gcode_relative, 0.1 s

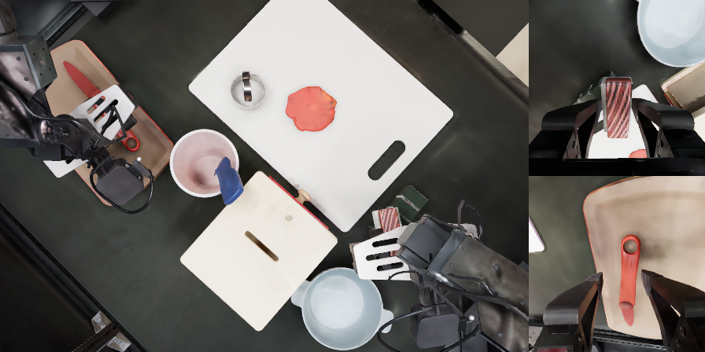R 192 -217 47, -24 -4 -97, 96 -12 -23, 42. L 31 196 94, -1 0 -100, 81 -59 -1, 34. Camera 131 37 741, -6 -6 -100, -69 72 0

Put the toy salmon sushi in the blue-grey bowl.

T1 G91 G1 X-5.2 Y10.8 Z12.6 A6.2 B-0.7 C-0.5 S52.7
T2 G91 G1 X26.2 Y5.6 Z-0.4 A0.0 B0.0 C4.8 S0.0
